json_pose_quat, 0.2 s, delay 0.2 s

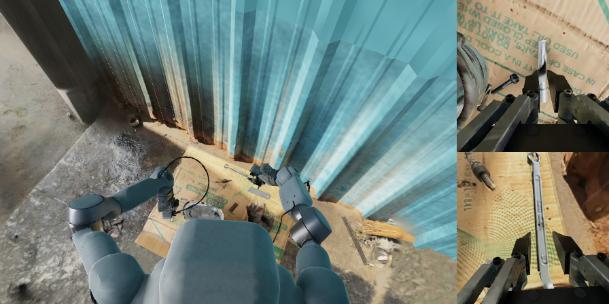R 609 -90 29, 33 49 -80, 90 -42 12, 28. L 391 271 31, -13 -2 -99, -15 99 0, 12. Camera -16 -6 1479, 46 2 -89, 7 -100 1
{"right": {"position": [0.609, -0.090, 0.029], "rotation": [0.118, -0.790, -0.527, -0.289], "gripper": 0.028}, "left": {"position": [0.391, 0.271, 0.031], "rotation": [0.068, 0.074, -0.995, 0.006], "gripper": 0.012}}

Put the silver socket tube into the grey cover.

{"right": {"position": [0.600, -0.080, 0.049], "rotation": [0.090, -0.756, -0.591, -0.264], "gripper": 0.029}, "left": {"gripper": 0.000}}
